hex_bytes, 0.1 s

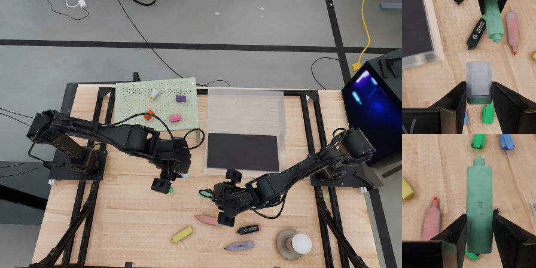R 45 925 167, -62 77 14, 22 -1 98, 23. L -74 845 233, 43 89 -14, -29 -1 -96, 22. Camera 1032, -1 91 40, 100 1 0

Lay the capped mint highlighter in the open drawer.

7CA8527707D5844822FFF85E7F0897800800800FFF
